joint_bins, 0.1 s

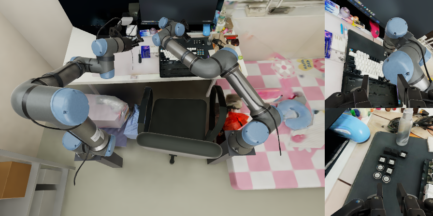R joints -53 -161 -25 -105 46 118, 843 -233 67, 21 -71 -67, -96 -29 0, 22. L joints -100 -94 -120 -3 65 -40, 557 131 324, 65 -54 -54, -1 -71 70, 42. Camera -249 6 1101, 42 0 -91, -3 -100 -1

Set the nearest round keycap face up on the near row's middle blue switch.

128 128 128 128 128 128 65 128 128 128 128 128 128 121
